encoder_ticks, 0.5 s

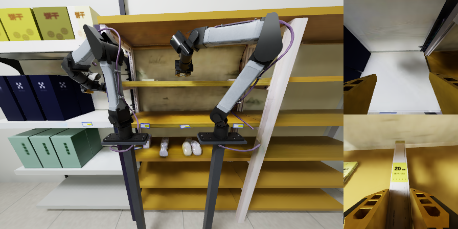R joints 57 63 70 -49 45 36, 250 -62 307, 88 5 -48, 3 -100 -5, 34. L joints 64 90 73 -40 48 48, 272 510 209, 83 0 -56, 1 -100 1, 93. Camera -445 -4 264, 95 2 -31, 1 -100 -2
2695,2769,2845,1487,2558,2462,34,2778,3068,2875,1593,2598,2595,93

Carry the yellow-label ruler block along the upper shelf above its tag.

2702,2797,2810,1445,2571,2498,0,2778,3068,2875,1593,2598,2595,93
